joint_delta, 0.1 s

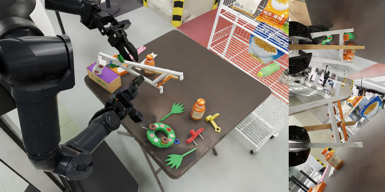R joints 17 -14 23 -92 -139 12 6, 425 -35 19, 86 47 -18, -45 57 -69, 14. L joints -44 44 -65 -79 152 47 22, 421 0 95, 5 -86 -50, 30 -47 83, 35. Camera -38 -644 820, 39 49 -78, 78 -63 0

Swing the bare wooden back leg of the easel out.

R500500500500500500500486 L502477495514488490495499
